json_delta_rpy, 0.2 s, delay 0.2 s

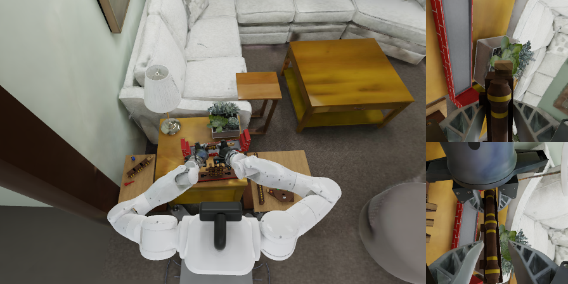R 463 -16 332, 64 40 -65, 64 18 75, 36. L 511 53 262, 80 -30 -52, 59 27 76, 24. Camera -98 8 1389, 50 1 -87, 0 -100 -1

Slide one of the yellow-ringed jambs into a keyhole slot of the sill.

{"right": {"position": {"x": 0.3, "y": 2.6, "z": -3.5}, "rotation": {"roll": -1.6, "pitch": -1.3, "yaw": 1.5}}, "left": {"position": {"x": -0.6, "y": -0.8, "z": 1.2}, "rotation": {"roll": -0.2, "pitch": 0.1, "yaw": -0.2}, "grip": 0.00}}
